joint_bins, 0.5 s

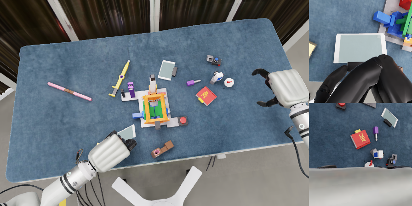R joints 19 -55 1 -110 -74 78 -20, 370 -360 177, 31 47 -83, 91 9 39, 85, tips -24 79 128, -34 149 136, -30 86 77, -42 86 60, -61 81 54. L joints -30 -88 7 -89 114 70 51, 269 98 82, 25 -33 -91, 22 -90 38, 43, tips 12 90 118, 34 125 143, 31 83 84, 45 84 67, 61 81 58. Camera 147 10 760, 35 -5 -93, -14 -99 0

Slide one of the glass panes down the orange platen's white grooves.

128 128 128 128 128 128 128 220 128 128 128 128 128 128 128 128 128 128 128 128 128 128 128 121 122 123 153 115 151 41 0 128 128 128 128 128 128 128 128 128 128 128 128 128 128 128
